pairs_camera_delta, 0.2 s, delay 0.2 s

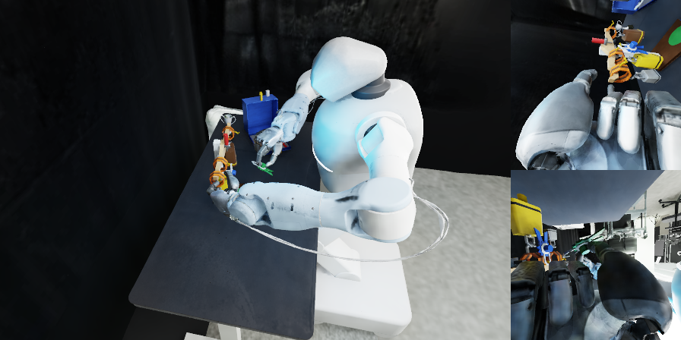R 32 -18 1149, -25 97 -4, 83 24 50, 17, tips -51 -81 195, -47 -103 195, -27 -76 98, -7 -80 92, 11 -87 83. L -106 29 966, -2 -54 84, -59 68 43, 38, tips -50 73 198, -49 120 198, -22 76 100, -3 78 94, 16 85 83. Camera 973, 0 -74 -67

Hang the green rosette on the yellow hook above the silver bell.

R: position x=-22 y=+19 z=-26 rotation rx=+3.4 ry=-6.8 rz=+4.1 grip=-17 | L: position x=+0 y=+0 z=+0 grip=+2 thumb thumb_x=+0 thumb_y=+0 thumb_z=+0 index index_x=+0 index_y=-1 index_z=+0 little little_x=+0 little_y=+0 little_z=+0
